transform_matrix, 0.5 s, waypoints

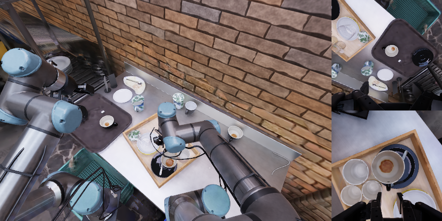R 279 -57 134, 0 0 -100, -25 97 0, 34. L 370 317 432, 49 -2 -87, 1 100 -2, 88. Camera -129 -56 958, 62 1 -79, 2 -100 1
right matrix: -0.968 -0.252 0.005 0.279 -0.252 0.968 -0.001 -0.057 -0.004 -0.002 -1.000 0.134; gripper: 0.034
left matrix: -0.874 0.007 0.487 0.370 -0.003 1.000 -0.020 0.317 -0.487 -0.019 -0.873 0.432; gripper: 0.088

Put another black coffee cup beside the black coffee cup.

right matrix: -0.955 -0.297 -0.002 0.279 -0.297 0.955 0.005 -0.056 0.001 0.006 -1.000 0.078
